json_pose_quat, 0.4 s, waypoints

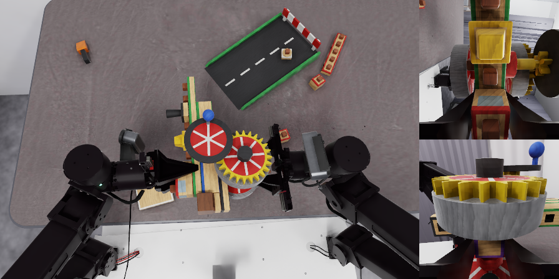R 175 -36 248, -1 100 3, 99 1 -11, 31. L 172 60 254, 3 -100 -3, 9 -2 100, 31. Camera 76 32 765, 30 -1 -95, -5 -100 0
{"right": {"position": [0.175, -0.036, 0.248], "rotation": [0.537, -0.517, -0.466, -0.477], "gripper": 0.031}, "left": {"position": [0.172, 0.060, 0.254], "rotation": [0.697, 0.716, 0.046, -0.021], "gripper": 0.031}}

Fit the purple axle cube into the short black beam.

{"right": {"position": [0.176, -0.033, 0.248], "rotation": [0.535, -0.516, -0.468, -0.479], "gripper": 0.000}, "left": {"rotation": [0.697, 0.716, 0.047, -0.020], "gripper": 0.000}}
